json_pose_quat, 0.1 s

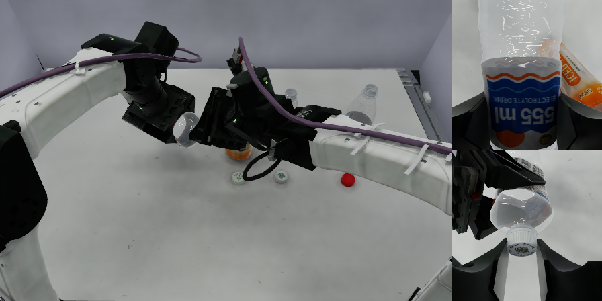R 337 51 197, 63 60 -49, 29 -77 -57, 29. L 388 102 159, 36 -11 -93, 78 -51 36, 56. Camera -115 4 709, 63 0 -78, 0 -100 0
{"right": {"position": [0.337, 0.051, 0.197], "rotation": [0.341, -0.864, -0.020, -0.371], "gripper": 0.029}, "left": {"position": [0.388, 0.102, 0.159], "rotation": [0.137, 0.858, 0.475, 0.136], "gripper": 0.056}}

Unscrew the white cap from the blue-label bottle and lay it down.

{"right": {"position": [0.336, 0.050, 0.197], "rotation": [0.331, -0.862, -0.039, -0.381], "gripper": 0.000}, "left": {"rotation": [0.138, 0.858, 0.475, 0.137], "gripper": 0.016}}
